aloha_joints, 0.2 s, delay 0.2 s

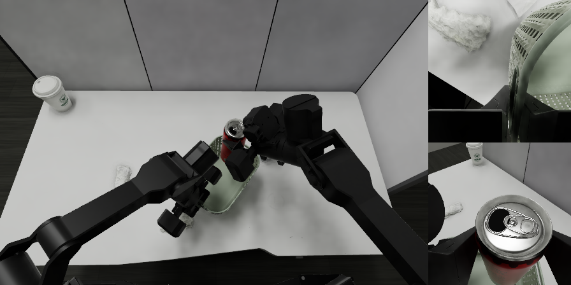R joints 26 81 73 -26 -22 -13, 349 -63 283, 52 67 -53, 78 -62 -2, 51. L joints -46 102 77 -55 10 -100, 229 22 118, -1 -25 -97, 80 -58 14, 1. Camera 61 -5 791, 47 -2 -88, -1 -100 2
[-0.798, 1.784, 1.343, -0.963, 0.180, -1.742, 0.02, 0.453, 1.421, 1.274, -0.459, -0.387, -0.231, 0.60]

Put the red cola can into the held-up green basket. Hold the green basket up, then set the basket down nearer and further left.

[-0.798, 1.784, 1.343, -0.963, 0.180, -1.742, 0.00, 0.453, 1.420, 1.070, -0.255, -0.391, -0.240, 0.53]
